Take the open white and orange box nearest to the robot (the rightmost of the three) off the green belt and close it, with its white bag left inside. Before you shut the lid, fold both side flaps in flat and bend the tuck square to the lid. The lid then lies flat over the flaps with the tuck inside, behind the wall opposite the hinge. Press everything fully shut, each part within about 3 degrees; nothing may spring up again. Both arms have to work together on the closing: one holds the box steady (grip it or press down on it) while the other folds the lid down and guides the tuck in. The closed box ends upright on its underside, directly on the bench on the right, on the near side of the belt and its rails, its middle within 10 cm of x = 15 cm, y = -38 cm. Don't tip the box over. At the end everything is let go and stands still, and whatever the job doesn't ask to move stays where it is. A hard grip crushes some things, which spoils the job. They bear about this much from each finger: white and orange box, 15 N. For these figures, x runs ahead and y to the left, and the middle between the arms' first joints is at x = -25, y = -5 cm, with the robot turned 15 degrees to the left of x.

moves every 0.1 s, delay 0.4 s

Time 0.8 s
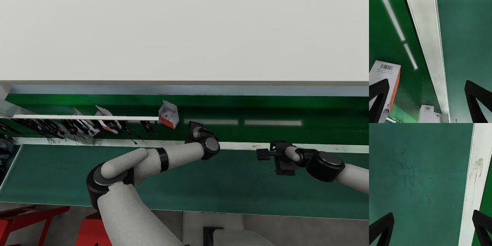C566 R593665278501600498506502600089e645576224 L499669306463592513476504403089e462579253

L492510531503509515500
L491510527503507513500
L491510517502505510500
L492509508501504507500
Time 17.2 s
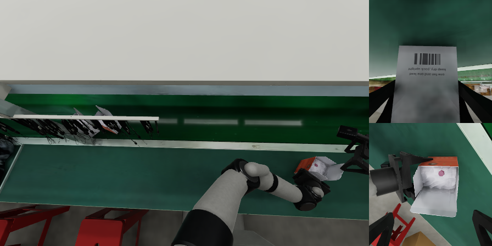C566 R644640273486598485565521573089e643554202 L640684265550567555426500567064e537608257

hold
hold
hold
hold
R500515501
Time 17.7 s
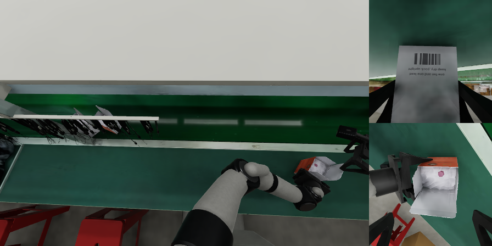C566 R644640273486598485565521573089e643555202 L639684265549567555426500567064e537608257

R500530501500499499500
R498537498
R497536498
R499535499
R498527498
R495514495
R495504496
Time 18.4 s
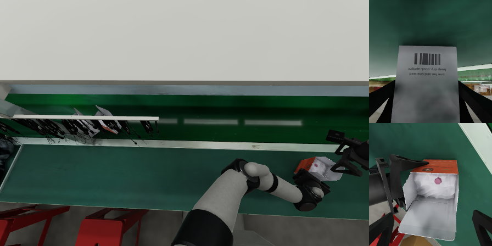C566 R644651274487598485565520574089e644558206 L639684265549567555426500567064e537608257

R494501493
R491500490501499499500
R496503493507500494500
R501506499512501490500
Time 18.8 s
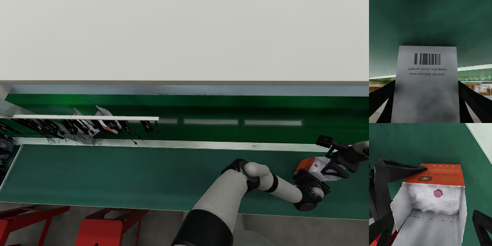C566 R643661272486598484565521573089e645561209 L639684265549567555426500567064e537608257

R503506501510501491483
R503503502508500493483
R503503502504500496475
R502504500500500499484
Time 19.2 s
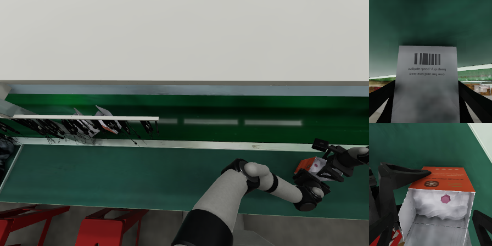C566 R640663271492599491565512575089e645560207 L639684265549567555426500567064e537608257

R502505500499500500476
R502505500500500500485
R501506500500500500493
R501507502
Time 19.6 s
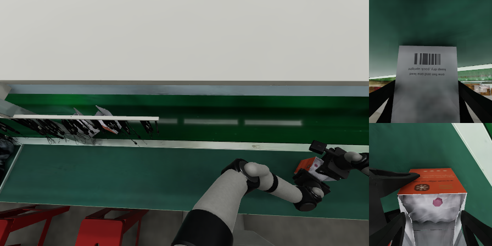C566 R641665272500600501565499576058e645560206 L639684265549567555426500567064e537608257

R500508502
R499508501
R499504501
R499503501
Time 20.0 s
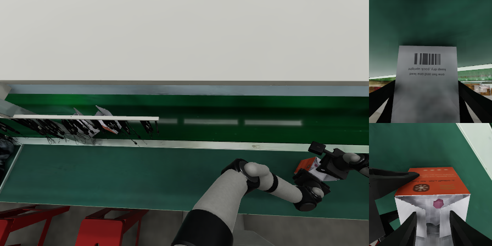C566 R642667271500600500566500575037e645561207 L639684265549567555426500567064e537608257

R498493503498495501500
R496482504496490501500
R495480503494485502492
R498481505495483502492
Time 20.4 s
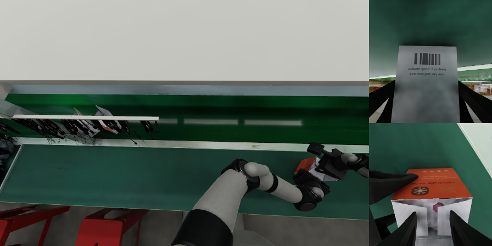C566 R642669271500600500566500575037e645562207 L639684265550567555426500567064e537608257

R500485502494483502491
R502485502494483502500
R505484502494483501493
R506483502494484501500
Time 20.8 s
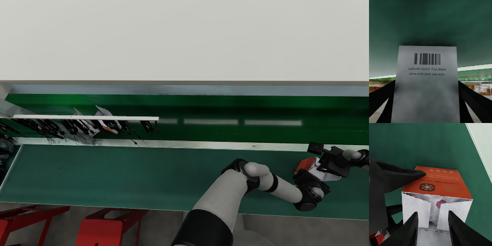C566 R640665271497600492554508584031e645561207 L639684265550567555426500567064e537608257

R505484502494484502494
R506485502494483501500
R505485502494483501500
R505484502494483501500
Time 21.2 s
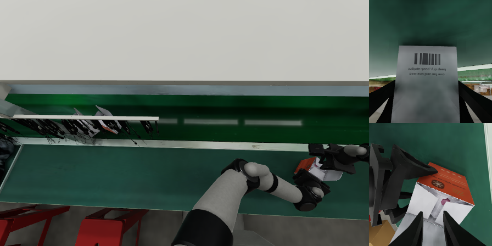C566 R639660271495598482530519593021e644560206 L639684265550567555426500567064e537608257

R504485502494483501500
R505485501494483501500
R506486501493483501500
R506486501493483501500
